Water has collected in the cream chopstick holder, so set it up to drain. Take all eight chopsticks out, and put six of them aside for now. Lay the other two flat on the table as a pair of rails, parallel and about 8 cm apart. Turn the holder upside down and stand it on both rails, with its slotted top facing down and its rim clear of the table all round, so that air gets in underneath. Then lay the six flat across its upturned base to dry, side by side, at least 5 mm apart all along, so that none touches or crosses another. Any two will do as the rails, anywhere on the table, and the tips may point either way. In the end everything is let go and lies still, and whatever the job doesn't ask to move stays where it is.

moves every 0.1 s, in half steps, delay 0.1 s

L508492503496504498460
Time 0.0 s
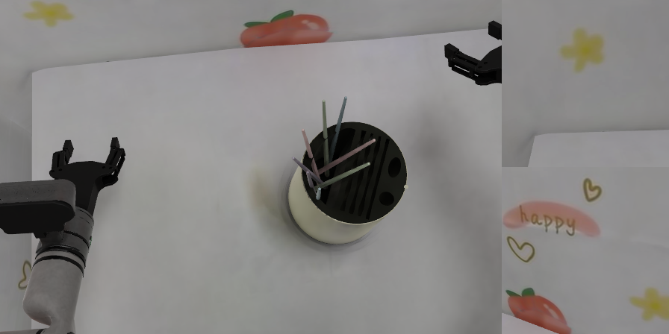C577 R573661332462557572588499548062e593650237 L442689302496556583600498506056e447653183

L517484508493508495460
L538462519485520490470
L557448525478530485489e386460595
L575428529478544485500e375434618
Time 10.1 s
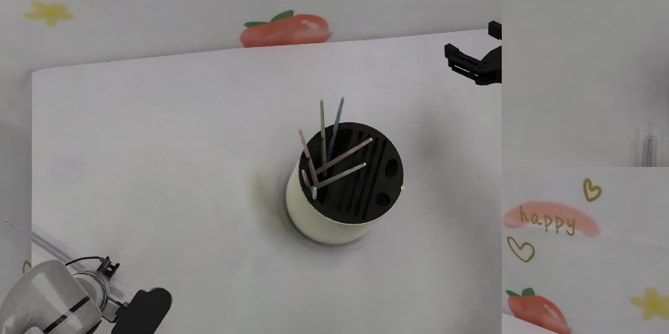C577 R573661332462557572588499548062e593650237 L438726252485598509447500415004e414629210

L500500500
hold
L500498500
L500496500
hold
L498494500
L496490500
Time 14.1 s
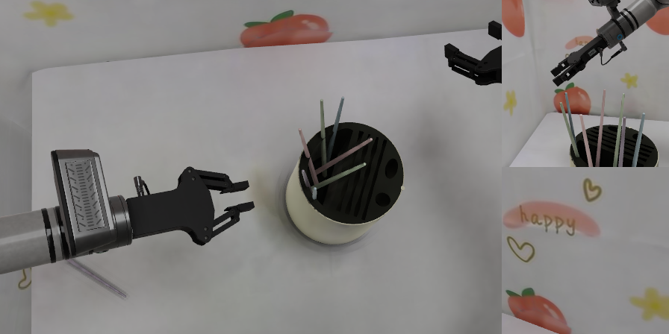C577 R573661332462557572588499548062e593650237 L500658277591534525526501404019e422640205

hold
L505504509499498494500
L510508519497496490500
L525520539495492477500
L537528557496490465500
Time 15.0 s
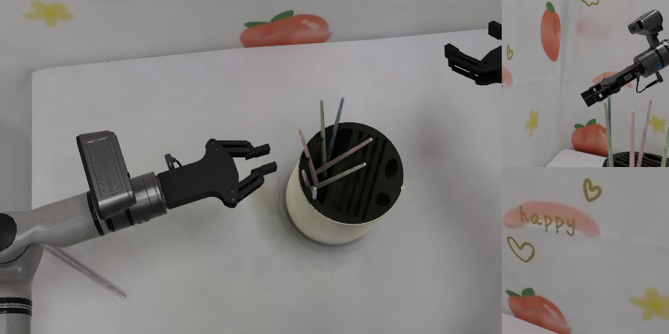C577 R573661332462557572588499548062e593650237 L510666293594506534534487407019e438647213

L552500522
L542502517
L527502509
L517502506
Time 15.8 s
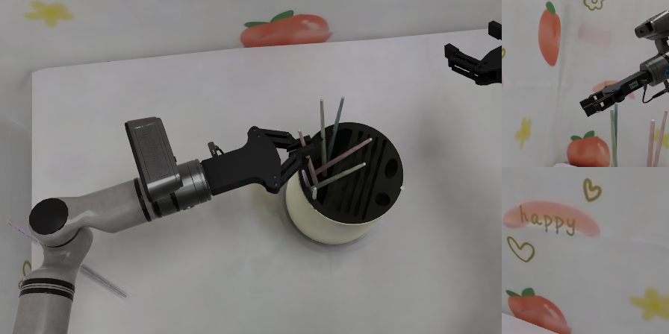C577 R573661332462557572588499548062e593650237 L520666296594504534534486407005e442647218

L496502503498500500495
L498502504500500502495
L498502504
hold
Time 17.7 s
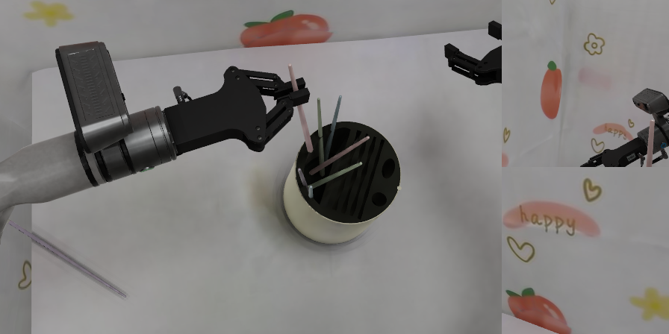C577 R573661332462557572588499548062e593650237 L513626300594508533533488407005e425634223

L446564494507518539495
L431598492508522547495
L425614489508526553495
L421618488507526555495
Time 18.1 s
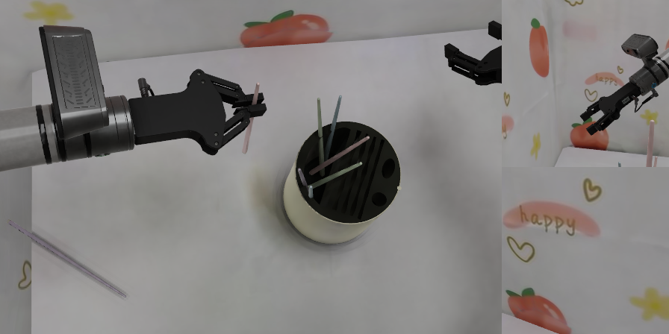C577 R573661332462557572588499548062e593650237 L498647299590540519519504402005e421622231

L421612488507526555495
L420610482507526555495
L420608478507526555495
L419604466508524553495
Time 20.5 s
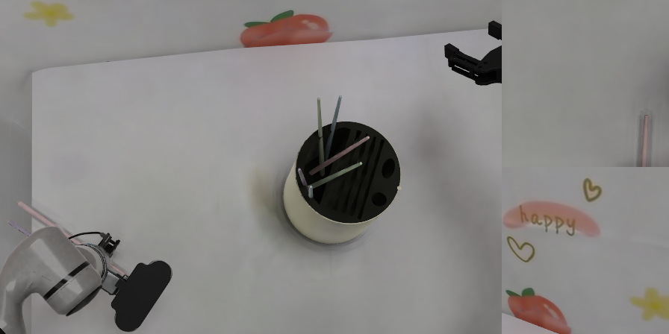C577 R573661332462557572588499548062e593650237 L439724261486598509447500415019e415627217

L502502498
hold
hold
hold
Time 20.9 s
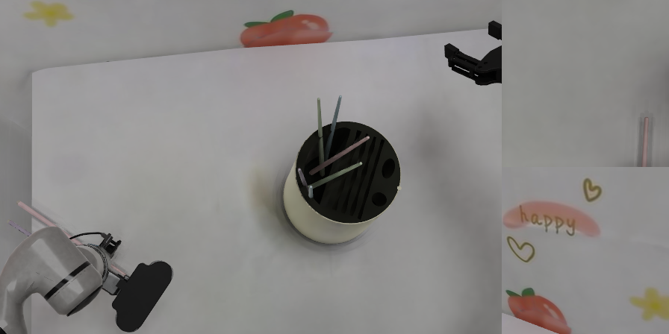C577 R573661332462557572588499548062e593650237 L439724261486599509447500415019e415627218

hold
L500486500
L502474500
L517448512500496496500
L534428522499494490500
L571438545498492480500
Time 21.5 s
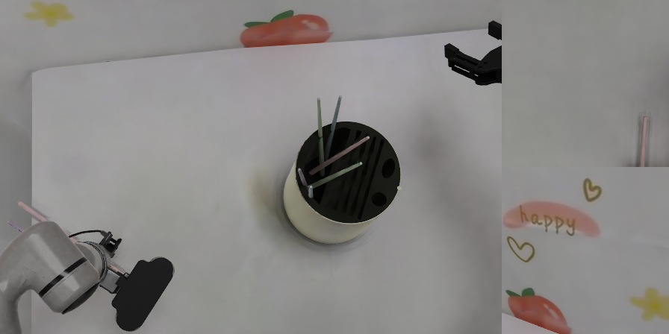C577 R573661332462557572588499548062e593650237 L445714264492599508450503414019e416624222

L598460558497488471500
L623476567498486466500
L629482566496486463500
L631478562497484459500
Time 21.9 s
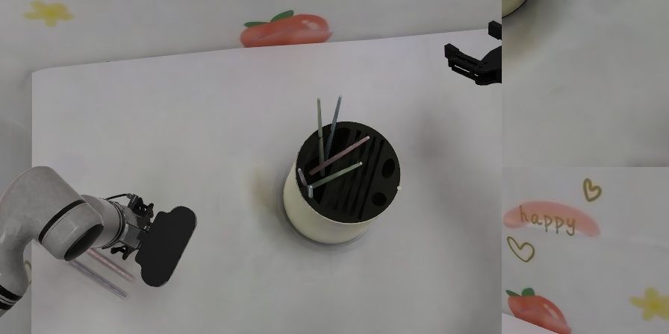C577 R573661332462557572588499548062e593650237 L464709276511599506460510409019e421624229

L632470560495482455500
L617456546494480453500
L605442535494478449500
L576430517492476449500
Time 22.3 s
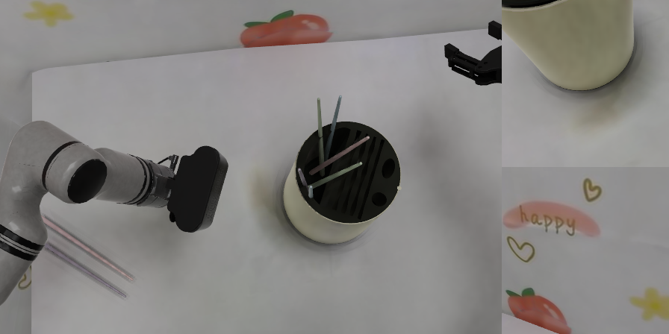C577 R573661332462557572588499548062e593650237 L490698286547588507481518403019e426627232

L556426503490476448500
L536418488490476450500
L521412480490476450500
L509408473492476451500
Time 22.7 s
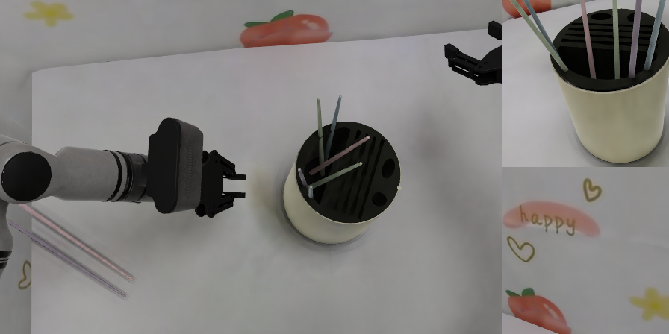C577 R573661332462557572588499548062e593650237 L498680284574566513504514401019e423632223

L502410470492476453500
L500420470491480459500
L501428474490482463500e503532440
L500444480494486469500e510528451
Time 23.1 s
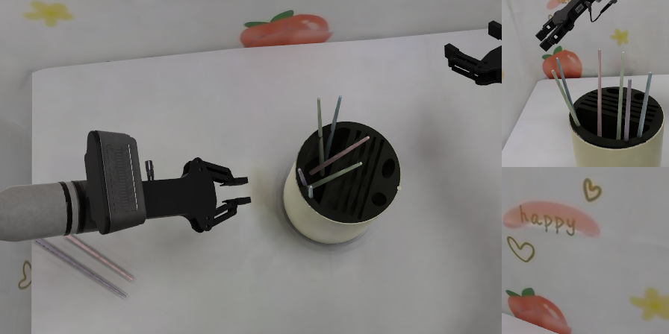C577 R573661332462557572588499548062e593650237 L498665280587545521520506402019e421636212

L504456480495490475500
L503470488496492483500
L503480492499496490500
L502490498
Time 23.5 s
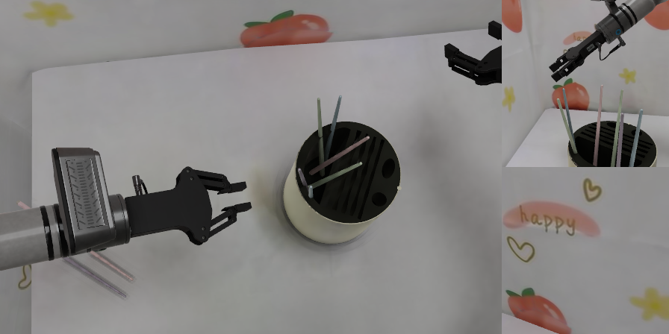C577 R573661332462557572588499548062e593650237 L499658277591534524526501403019e422640206

L502494500
hold
hold
L508502513498498496500
L517508526495496491500
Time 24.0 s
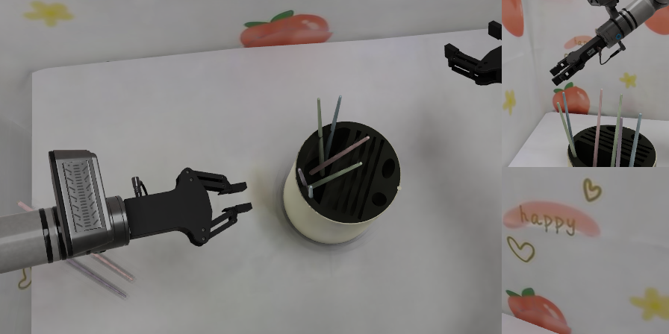C577 R573661332462557572588499548062e593650237 L500658279591533525527499404019e425641208

L537520557490492481500
L555528581487490472500
L566526587488490468500
L568522585488490466500
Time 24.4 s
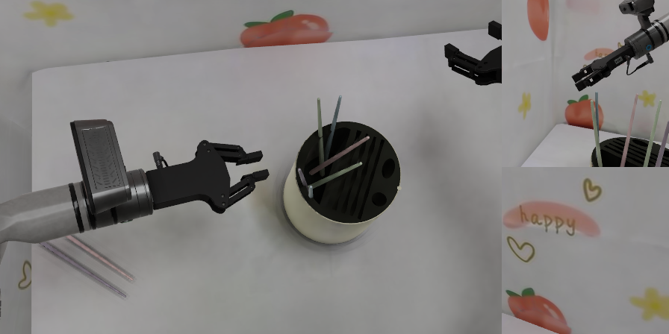C577 R573661332462557572588499548062e593650237 L509665295594518530533486407019e434643216

L568516567491492475500
L573510547494498485500
L563504532497500494500
L554502521
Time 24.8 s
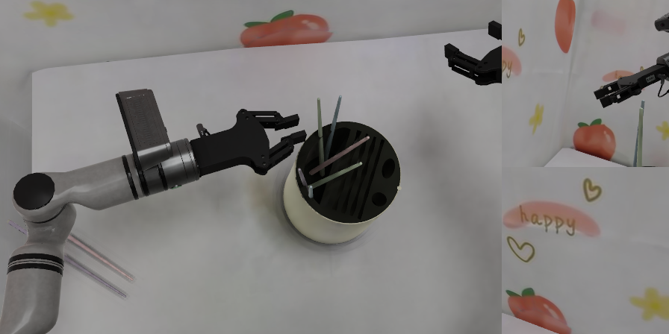C577 R573661332462557572588499548062e593650237 L520667304594510533534479408019e443644225

L537502511
L524504505
L512502503500500500481
L506502501500500500481
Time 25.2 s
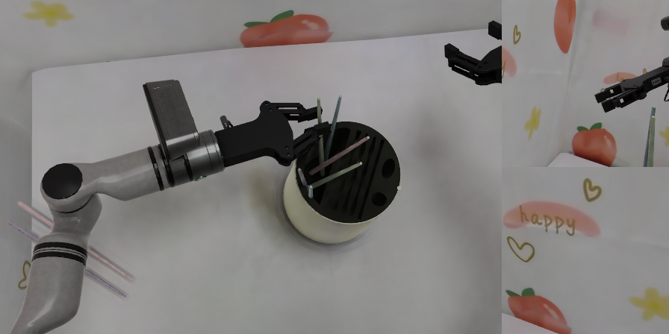C577 R573661332462557572588499548062e593650237 L525667305594510532534479408010e446644227

L502500500500500500491e488494503
Le488494503
L493502505
L496502503
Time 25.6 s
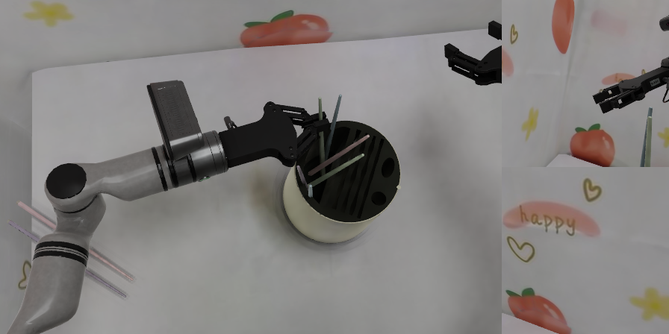C577 R573661332462557572588499548062e593650237 L525667305594510533534478408004e445643228

hold
hold
hold
hold
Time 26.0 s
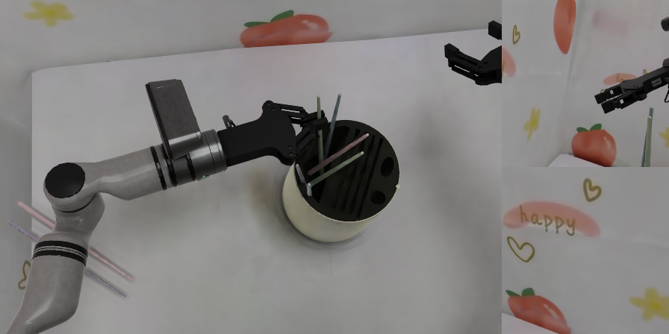C577 R573661332462557572588499548062e593650237 L525667305594510532534478408004e445643228

L498488502
L496474502
L489438507
L485414510
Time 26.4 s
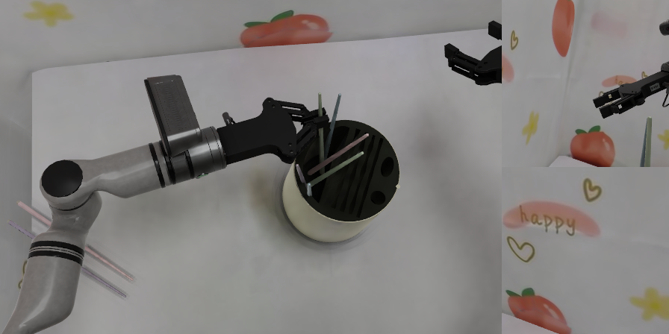C577 R573661332462557572588499548062e593650237 L525659306594510532533477408004e441641228

L480386516504500500497
L480374516
L482378514506500503497
L482394512506500503497
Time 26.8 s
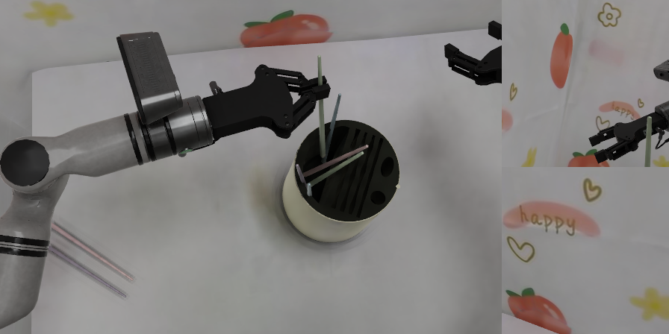C577 R573661332462557572588499548062e593650237 L522638308594510532533478408004e435636230

L481418506503500504497
L482434500505502509497
L476484483506510519497
L472526468507516529497
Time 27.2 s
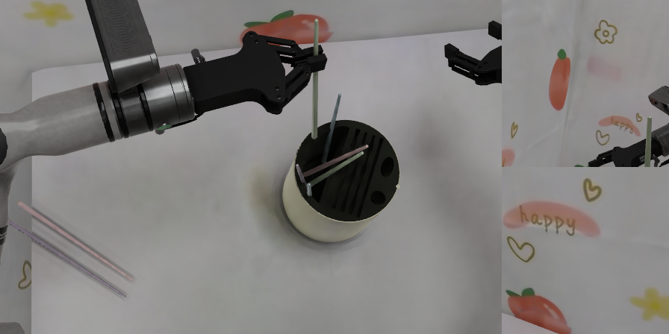C577 R573661332462557572588499548062e593650237 L517628307594519528531485406004e428627233

L463568453507520539497
L456588444510524548497
L451600440510526550497
L451596440510526550497
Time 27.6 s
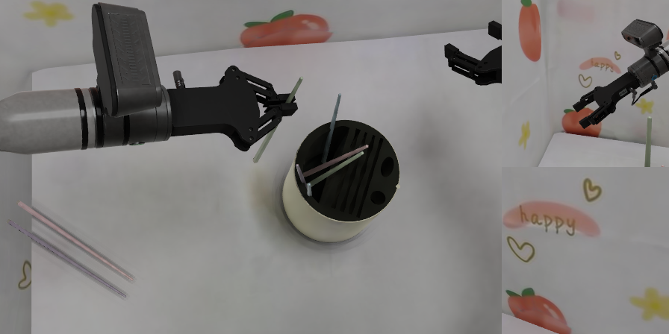C577 R573661332462557572588499548062e593650237 L509647295587548515517500402004e423621234

L451598440510526552497
L451596442510526552497
L442596445510526550497
L434596448512526550497
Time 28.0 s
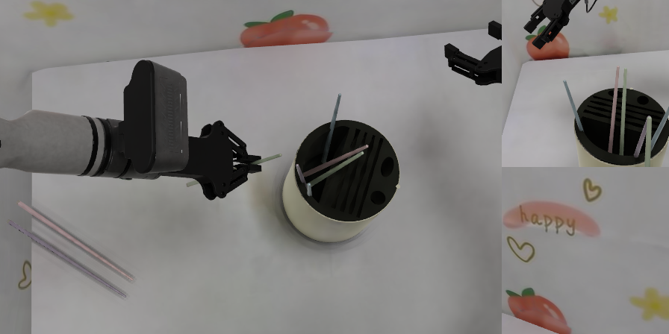C577 R573661332462557572588499548062e593650237 L499665285569572506499509400004e420617234

L421596452510526552497
L413596457510526552497e497500496
L404590464510526550497e495506491
L402590464508524547497
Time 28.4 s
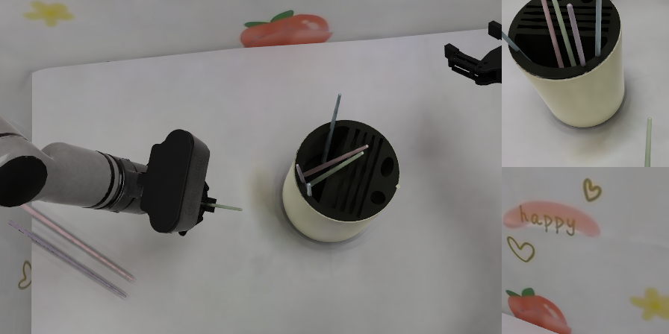C577 R573661332462557572588499548062e593650237 L482685276538592502476512404004e418615232

L395586471509522545497
L388582476509522543497
L390580481509522543497
L392578481509522543497
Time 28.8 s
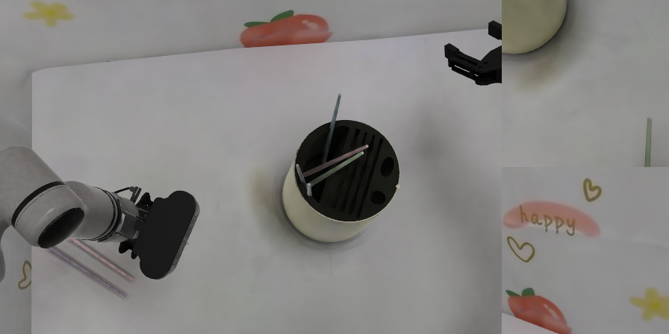C577 R573661332462557572588499548062e593650237 L458703270506600504457507410004e417617229

L415574484508518533497
L435574486505514525497
L465568490502508514497
L485562494501504508497
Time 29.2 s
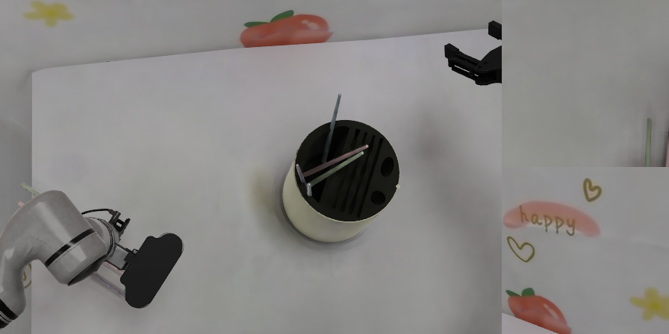C577 R573661332462557572588499548062e593650237 L443718268486599509448500415004e417622226

L500544496
L506528497
L506514499500500498517
L506506497500500498517
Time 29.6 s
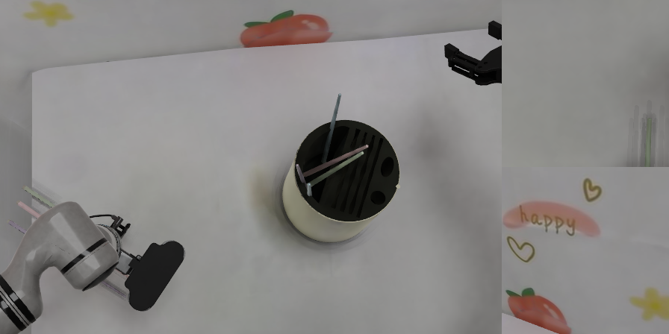C577 R573661332462557572588499548062e593650237 L442724268485598510447500415012e419625225

L504502497500500498513
L504500497
hold
hold
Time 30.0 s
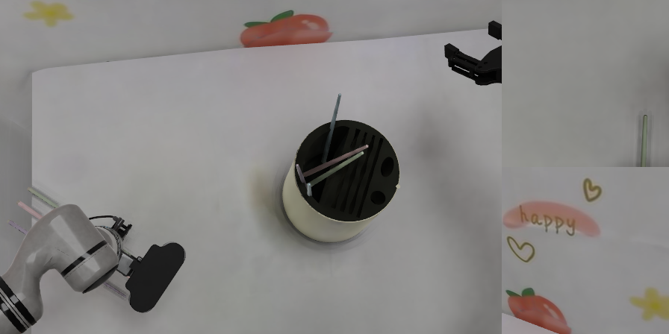C577 R573661332462557572588499548062e593650237 L443724268486598510446501416019e418625225

hold
L502486498
L502472500
L519448512497496494500
L536428520496492485500
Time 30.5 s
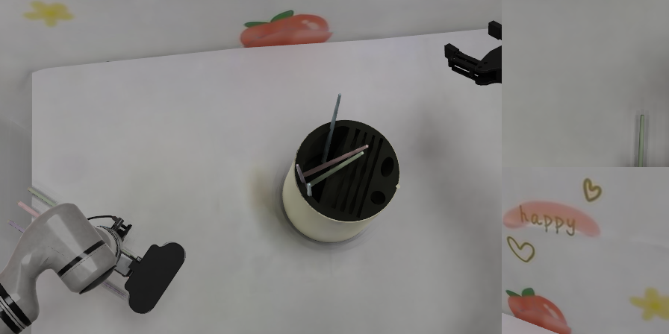C577 R573661332462557572588499548062e593650237 L446717269490599508449502414019e418623227

L578438542496486469500
L605460549493480459500
L628474558494476451500
L636478555492478449500
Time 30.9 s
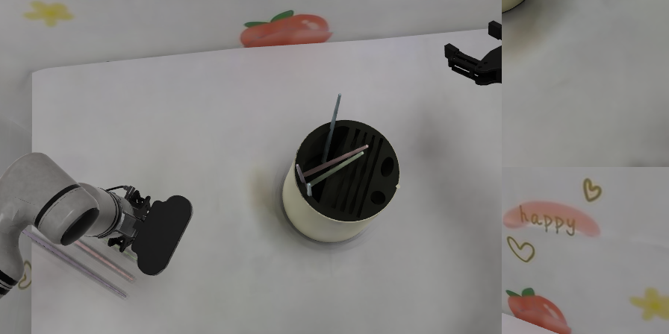C577 R573661332462557572588499548062e593650237 L463709278514599505462510408019e420621231

L622468543492478449500
L613456534492476447500
L588442519492474447500
L574432505490476446500
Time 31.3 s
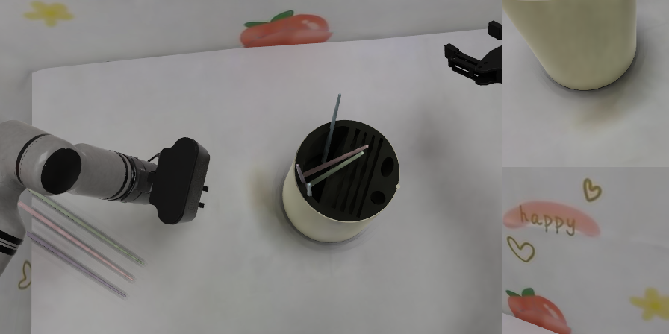C577 R573661332462557572588499548062e593650237 L486699286548587506484516403019e424625232

L555420493490476448500
L544412485490476448500
L527404475492476449500
L518400468492474451500e484538419
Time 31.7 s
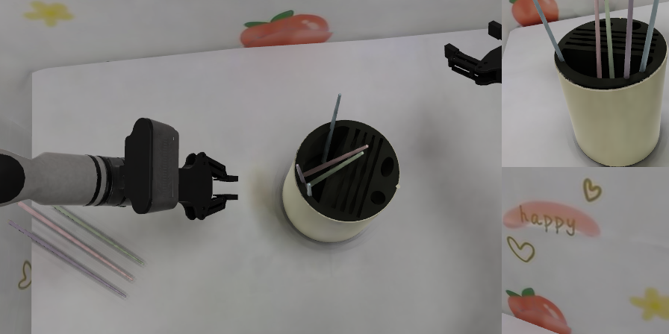C577 R573661332462557572588499548062e593650237 L496678283578561514509511401019e421631220

L510408467491478457500e491536424
L512418467493482461500
L511432475496486467500
L508446481497488473500
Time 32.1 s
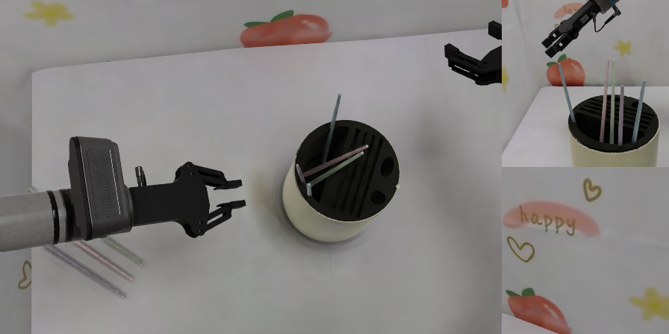C577 R573661332462557572588499548062e593650237 L498662278589540522523503403019e419636208

L505464489496492483500
L505478493497496490500
L502488498
L502496500
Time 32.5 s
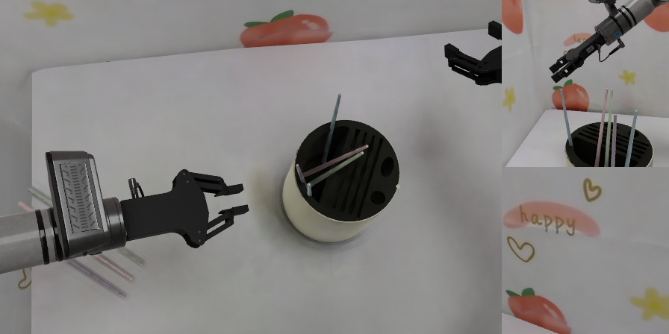C577 R573661332462557572588499548062e593650237 L498658276591535524526500403019e419637204

hold
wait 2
L509502511500498496500
L518504520499498494500
L539512545497496490500
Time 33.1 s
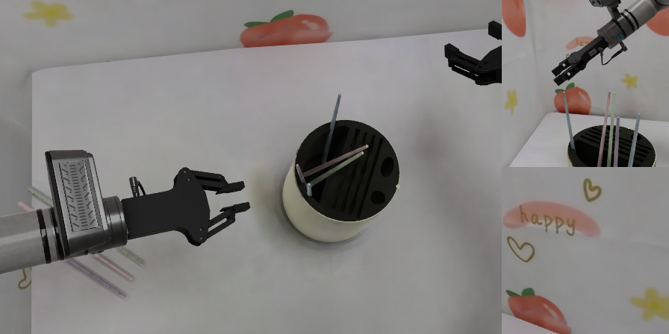C577 R573661332462557572588499548062e593650237 L499658278591533525527499404019e422639206

L555516565498494486500
L569518579496492483500
L576518586496492481500
L575516578496494481500
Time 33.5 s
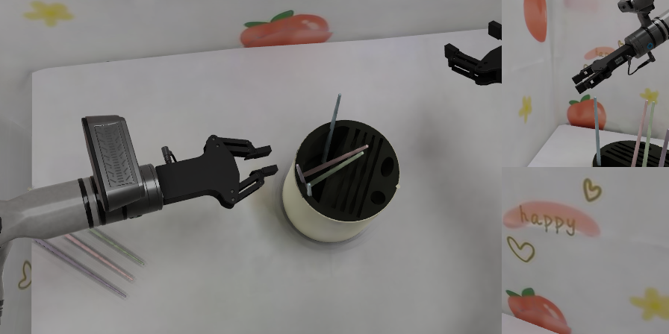C577 R573661332462557572588499548062e593650237 L512664296592522531533493406019e432642217

L572512567496496483500
L569508549497498490500
L567506532499500494500
L554504521
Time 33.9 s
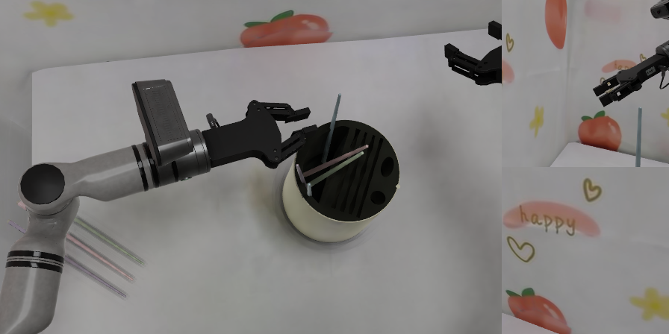C577 R573661332462557572588499548062e593650237 L523666305593517532534489407019e441643225

L547504514
L531502508
L520502504
L510502503500500500481
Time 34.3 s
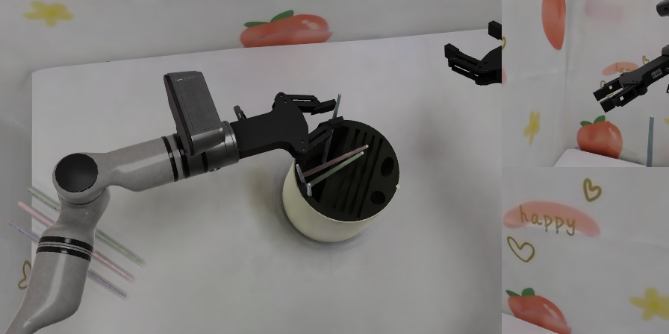C577 R573661332462557572588499548062e593650237 L529667307593516532534489407019e445643229

L506502501500500500481
L502500500500500500490e488494503
Le486494502
L494502503
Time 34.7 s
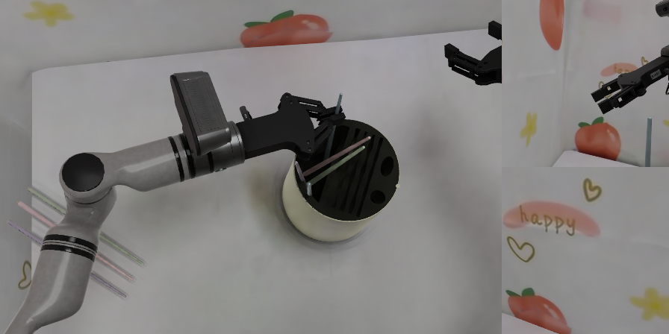C577 R573661332462557572588499548062e593650237 L531666307593516532534488407004e445642229

L498502502
hold
hold
hold
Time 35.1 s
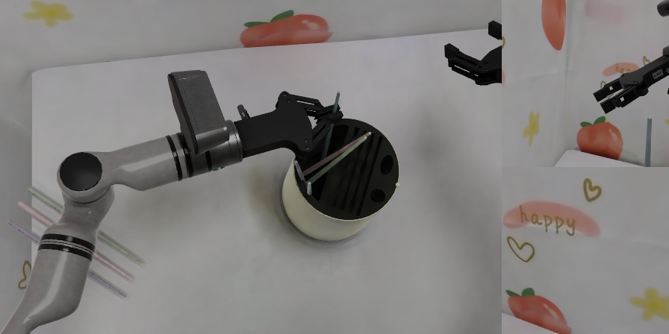C577 R573661332462557572588499548062e593650237 L530666307593516532534488407004e445642229

hold
hold
hold
hold
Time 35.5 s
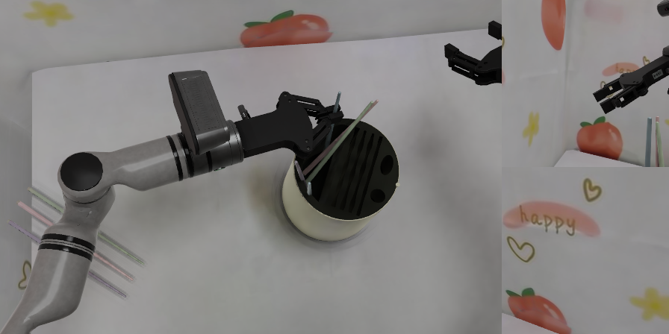C577 R573661332462557572588499548062e593650237 L530666307593516532534489407004e445642229

hold
hold
hold
L498486502
L498472502
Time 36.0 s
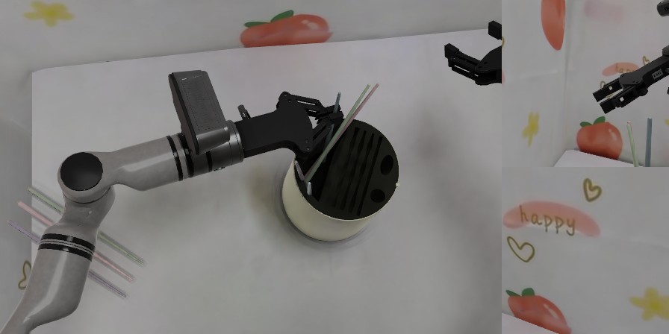C577 R573661332462557572588499548062e593650237 L530666307593517532534488407004e443641229

L493432505
L491404505
L489378509
L489368509
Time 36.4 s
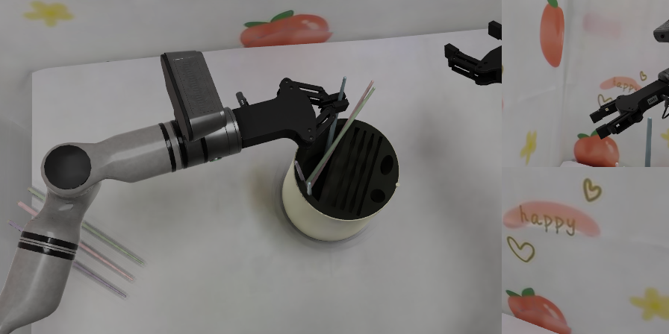C577 R573661332462557572588499548062e593650237 L530649307593517532534487407004e438637230

L489374509
L489390507
L484420500505502507497
L478440495507504511497
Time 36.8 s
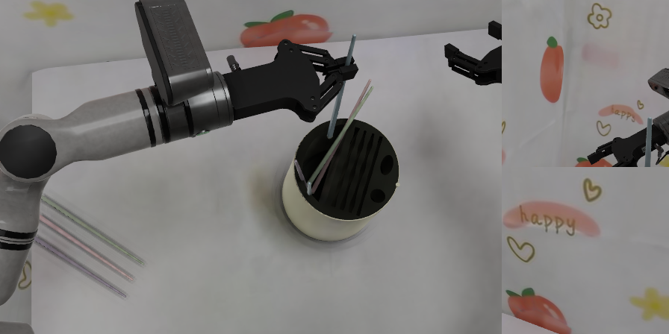C577 R573661332462557572588499548062e593650237 L527628308593518532534489407004e430628235

L458492481506512521497
L444532467506518531497
L424570459505520541497
L415586451508524547497
